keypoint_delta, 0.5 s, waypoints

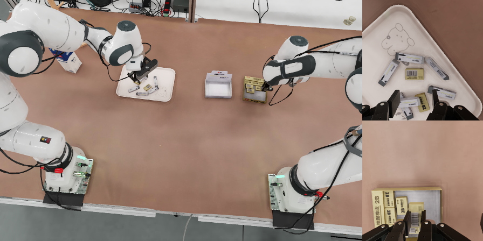R 459 1007 639, -1 100 0, -17 -1 -98, 20. L -187 996 683, 1 100 -1, -71 0 -71, 53. Camera 1085, 2 91 41, 100 -2 0

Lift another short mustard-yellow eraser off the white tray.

R500500500497501481503501520 L510506505498499504492500497
